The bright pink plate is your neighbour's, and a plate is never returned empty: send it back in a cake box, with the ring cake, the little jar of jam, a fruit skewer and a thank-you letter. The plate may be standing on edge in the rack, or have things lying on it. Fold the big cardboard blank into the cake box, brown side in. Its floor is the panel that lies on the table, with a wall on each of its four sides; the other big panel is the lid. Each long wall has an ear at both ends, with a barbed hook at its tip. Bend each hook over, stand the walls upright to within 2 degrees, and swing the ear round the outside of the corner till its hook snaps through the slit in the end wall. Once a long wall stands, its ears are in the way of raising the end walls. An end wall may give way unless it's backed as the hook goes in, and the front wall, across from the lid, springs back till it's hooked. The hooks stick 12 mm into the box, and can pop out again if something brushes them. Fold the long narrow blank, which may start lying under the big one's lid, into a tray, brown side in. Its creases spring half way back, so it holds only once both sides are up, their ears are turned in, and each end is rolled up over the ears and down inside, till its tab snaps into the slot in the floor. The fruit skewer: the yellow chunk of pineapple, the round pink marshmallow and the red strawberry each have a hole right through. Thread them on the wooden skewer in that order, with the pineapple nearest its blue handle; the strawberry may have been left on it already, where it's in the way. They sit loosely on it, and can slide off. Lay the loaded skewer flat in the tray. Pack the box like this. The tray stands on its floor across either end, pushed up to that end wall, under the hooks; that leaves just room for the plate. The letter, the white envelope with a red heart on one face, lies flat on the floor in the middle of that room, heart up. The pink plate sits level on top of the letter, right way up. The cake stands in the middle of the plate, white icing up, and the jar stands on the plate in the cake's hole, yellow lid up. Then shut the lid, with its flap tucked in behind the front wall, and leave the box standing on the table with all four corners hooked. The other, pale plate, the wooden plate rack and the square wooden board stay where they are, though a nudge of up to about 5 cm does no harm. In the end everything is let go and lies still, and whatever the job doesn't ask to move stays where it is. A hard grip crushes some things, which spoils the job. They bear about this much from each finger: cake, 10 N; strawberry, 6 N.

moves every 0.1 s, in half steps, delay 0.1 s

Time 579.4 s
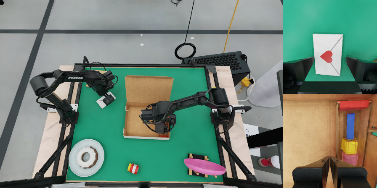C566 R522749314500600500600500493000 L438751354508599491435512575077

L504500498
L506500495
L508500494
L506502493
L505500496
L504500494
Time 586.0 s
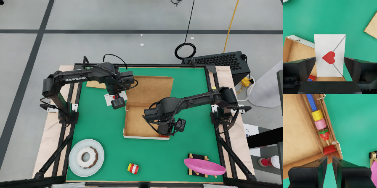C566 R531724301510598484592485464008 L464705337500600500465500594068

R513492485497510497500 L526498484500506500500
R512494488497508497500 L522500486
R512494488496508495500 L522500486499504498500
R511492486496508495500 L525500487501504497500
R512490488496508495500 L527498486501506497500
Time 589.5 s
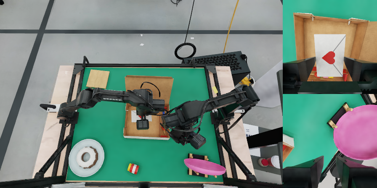C566 R551709279513588454557456431022 L497725317500600500496500600068

R511492486497510497500 L505528498500504500500
R511492486496510495500 L505530498500506500500
R512492488494508496500 L505530498
R512492488494508496500 L505532496500506500500
R511492486495508498500 L503532497500506500500
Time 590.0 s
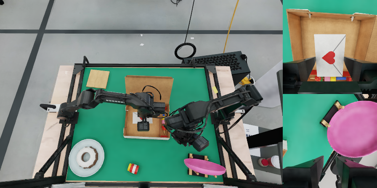C566 R554707275511586450550452428022 L499732316500600500499500600068

R511492486497510497500 L504530498500506500500
R510492489497508497500 L504526498500506500500
R510492489496508495507 L504526498
R511492486496508495507 L502530499
R513492485496508495500 L499530498
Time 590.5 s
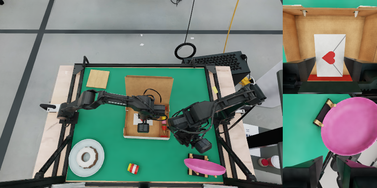C566 R556705272510584447543448426028 L499739316500600500503500600068

R514492487495510498500 L499530498
R511492486495510498500 L500530500
R511492486496508495500 L500532500
R511492486496508495500 L500530500
R510492489497508497500 L502528499
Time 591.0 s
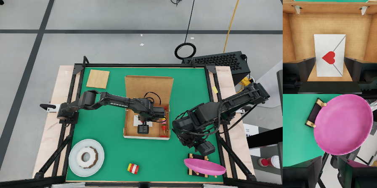C566 R559703269508582443536444425028 L499746316500600500503500600068

R513490485494510496500 L500520500
R516488482493512494500 L500514500
R520488480493514494500 L500510500
R520486480493514494500 L500508500
R518486481493514494500 L500510500
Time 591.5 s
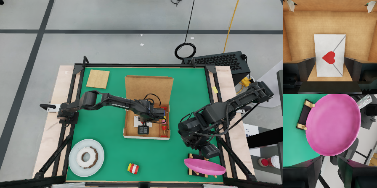C566 R563700264505579438526439425028 L499750315500600500503500600068

R517488479493514494507 L500506500
R517486479493514494507
R518486481493514494500
R518486481493514494500
R518488481493514494500
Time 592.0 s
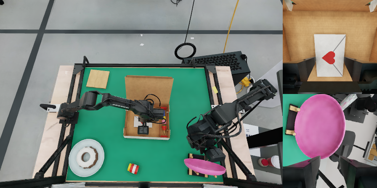C566 R567697260501575434513434426035 L499751316500600500503500600068

R518490481493514494500 L500502500500502500514
R516492482493512494500 L500502500500502500513
R514494483493510494500 L500500500500500500509
R513492485494510496500
R513494485497510497500
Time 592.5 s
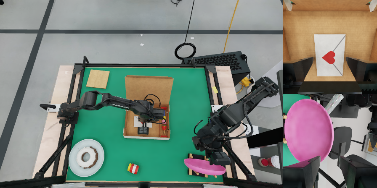C566 R571694255497571430503430429035 L499751315500600500504500600080

R510496489497508497500
R509496490497508497500
R506498493497506497500
R506502493497504499500
R506504493497504499500
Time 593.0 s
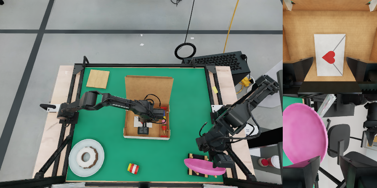C566 R573694253494569428497428431035 L499751315500600500504500600080

R508506492497506499500
R504504494498506496500
R501506497499502498505
R500508500500500500505
R500510500
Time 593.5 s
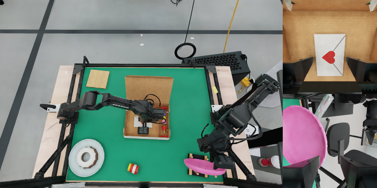C566 R574695251493569428494427432039 L499751315500600500504500600080

R500510500
R502510499
R502510499
R500510500
R501508502
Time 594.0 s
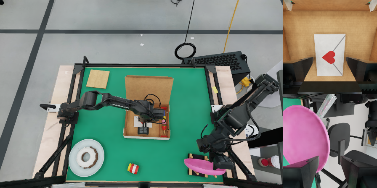C566 R574697251493569428495427432039 L499751315500600500504500600080

R500508500
R500506500
R500504500
hold
hold
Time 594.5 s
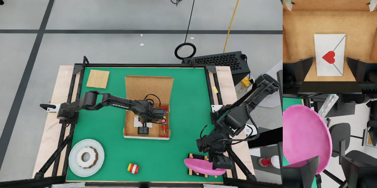C566 R574699251493569428495427432039 L499751315500600500504500600080

hold
L500464500
L500424500
L498404501
L498404501
L490446493500508500500
L480482485500514500500
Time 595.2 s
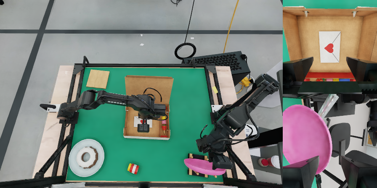C566 R574699251493569428495427432039 L499731315500600500505500600080

L476502480500518500500
L476500480500516500500
L479500483500514500500
L479500483500514500500
L479498483500516500500
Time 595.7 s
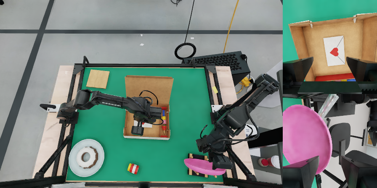C566 R574699251493569428495427432039 L493732311500600500518500598080

L476500480501518502500
L477500482500518500500
L480500485500514500500
L482500484500514500495
L478500481500514500495
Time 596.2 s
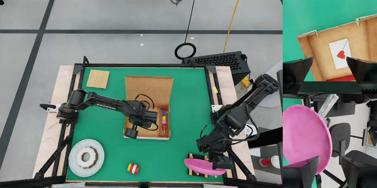C566 R574699251493569428495427432039 L488732307499600500532500595078

L476500480500516500500
L474500481500518500500
L480498485500516500500
L479500483500514500500
L479500483500514500500
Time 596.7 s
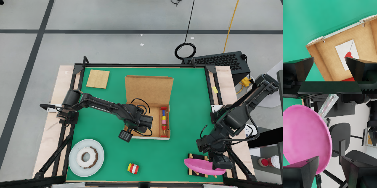C566 R574699251493569428495427432039 L483731303500600500544500590075

L476500480500516500500
L477498482500518500500
L479500483500516500500
L479500483500514500500
L477500482500516500500
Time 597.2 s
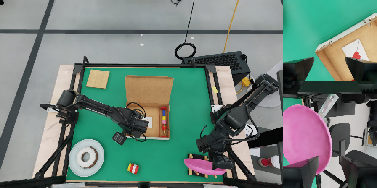C566 R574699251493569428495427432039 L478731298500600500556500583075

L476500480500516500500
L477498482500518500500
L480498485500514500500
L480500485500514500494
L477500484500516500494
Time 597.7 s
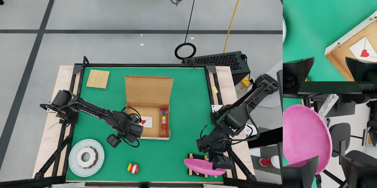C566 R574699251493569428495427432039 L472731294500600500567500575073

L476500480500518500500
L476500480500518500500
L479500483500514500500
L480500485500514500500
L479498483500514500500
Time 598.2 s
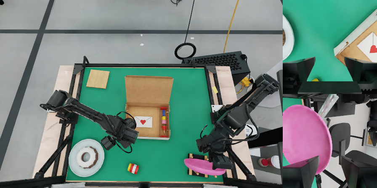C566 R574699251493569428495427432039 L467731290500600500576501565070

L476498480500516500500
L474500481500518500500
L480500485500514500500
L480500485502514499500
L479498483500516500500
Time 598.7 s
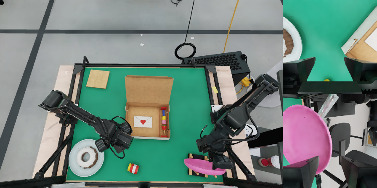C566 R574699251493569428495427432039 L462730286500600500584500554070

L477500482500518500500
L474500481500518500500
L478500486500514500500
L480500485500514500494
L479498483500516500494
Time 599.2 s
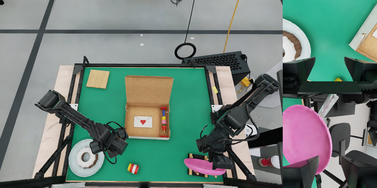C566 R574699251493569428495427432039 L457730282500600500591500542068

L476498480500516500500
L477500482500516500500
L478500486500514500500
L480500485500516500500
L477500484500516500500
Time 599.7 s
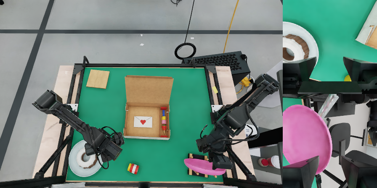C566 R574699251493569428495427432039 L451730277500600500596500530064

L476500480500518500500
L477500482500516500500
L480498485500514500500
L480498485500514500500
L477500482500516500500
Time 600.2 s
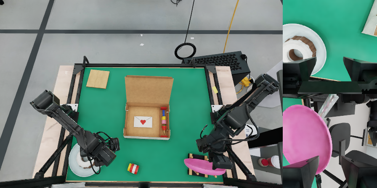C566 R574699251493569428495427432039 L446730273500600500599500516064

L475500483502516499500
L477500482500516500500
L480498485500514500500
L478500486501516502494
L480502485500516500494
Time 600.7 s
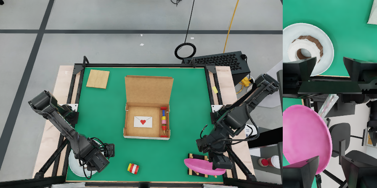C566 R574699251493569428495427432039 L441730268500600500600500503062

L480502485500514500500
L480502485500514500500
L484500488500512500500
L484500489500510500500
L487504490500510500500
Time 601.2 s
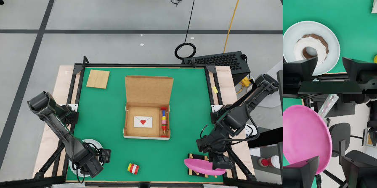C566 R574699251493569428495427432039 L436730265500600500600500492059

L488506492500508500500
L488506492500508500500
L490506491500508500500
L493506494500508500500
L491506495500506500500
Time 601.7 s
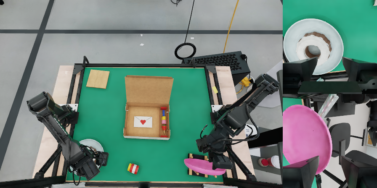C566 R574699251493569428495427432039 L434731263500600500599500484059

L491506495502506499500
L494504496
L499504498
L500508500
L498510501
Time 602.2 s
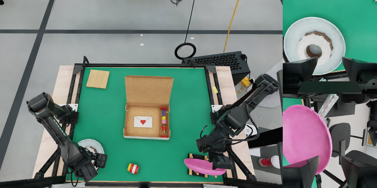C566 R574699251493569428495427432039 L433732262500600500598500482059

L498510501
L500510500
L500510500
L498510501
L498510501
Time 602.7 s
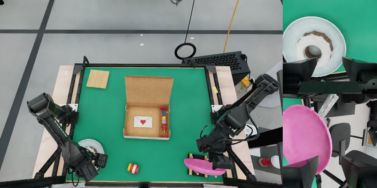C566 R574699251493569428495427432039 L433734262500600500598500482059

L498508501
L500504500
hold
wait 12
R506510493
R511516486500504500500
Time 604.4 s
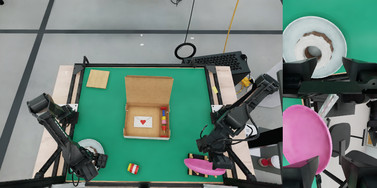C566 R575699251493569428495427432039 L432735262500600500598500482059

R509512490
R501512488
R497516484498502501500
R498518481
R497518484
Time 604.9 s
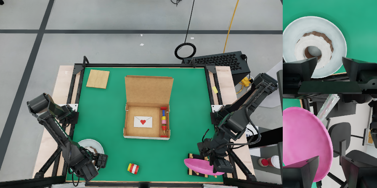C566 R576703247491568428493427432039 L432735262500600500598500482059

R497516484
R498516486
R499508492
hold
R500500500500502500460
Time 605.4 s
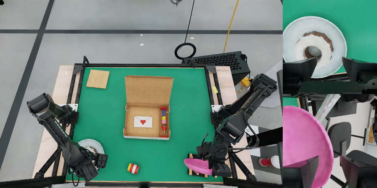C566 R576706244491568428493427432039 L432735262500600500598500482059

R500500500500502500460
R498500501500500500473
R500500500501500502493
R501502502502500499495
R501502502502500499495
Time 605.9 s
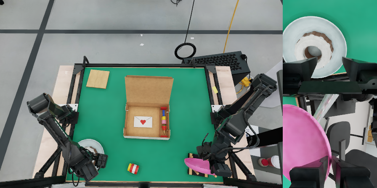C566 R575705244490568427493427433006 L432735262500600500598500482059

R500502500500500500495
R500490500
R502478499
R501468497
R498466496
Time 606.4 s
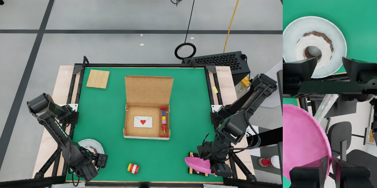C566 R575703244490569428492428431006 L432735262500600500598500482059

R498466496
R498466496
R499476498
R499488498
R499496498
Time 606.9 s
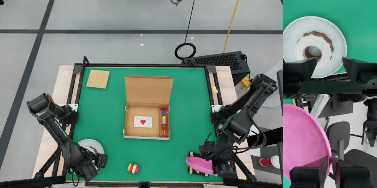C566 R575698244490569428493428431006 L432735262500600500598500482059

R499496498
R499494498
R500496500
R500494500
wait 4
R507488515509492505495
R515474528518482512495
R512472532519480513495
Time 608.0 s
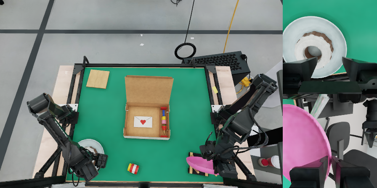C566 R577695246492572431499431428006 L432735262500600500598500482059

R504482529516482512495
R498492516510490507495
R490498513511490506495
R482502519514488507495
R482502519513486510495
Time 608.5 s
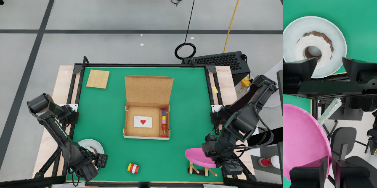C566 R576692252494579439513440421006 L432735262500600500598500482059

R481504517513486510495
R478506514513486510495
R476510515515486509495
R476512515516484511495
R478510514515484509495
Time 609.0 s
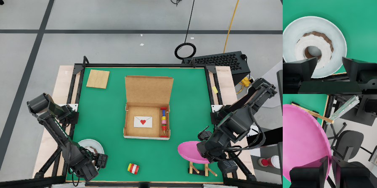C566 R570694256495585448527451417005 L432735262500600500598500482059

R478510514515484509495
R485508511509492505495
R485508511510492507495
R480510513512488508495
R476512515515486509495
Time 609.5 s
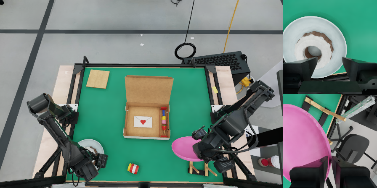C566 R566696259494590456539462416005 L432735262500600500598500482059

R484508509509490505495
R485508511509490505495
R482512514512488508495
R477514517515486509495
R482510513511490506495
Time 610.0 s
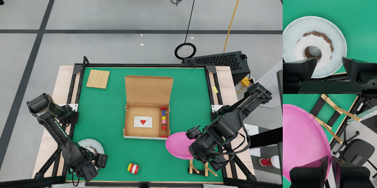C566 R561699262493593465549473417005 L432735262500600500598500482059

R483508512509490505495
R481510515510488509495
R478512519513488510495
R484510514511490506495
R482508514510490507495
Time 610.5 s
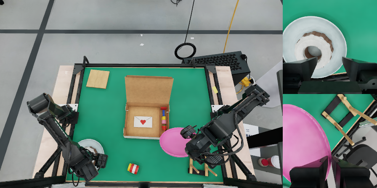C566 R556701266490596472558483420005 L432735262500600500598500482059

R481510517511488506495
R480512518512488508495
R482512514511490506495
R483512516511490506495
R480512518512488508495
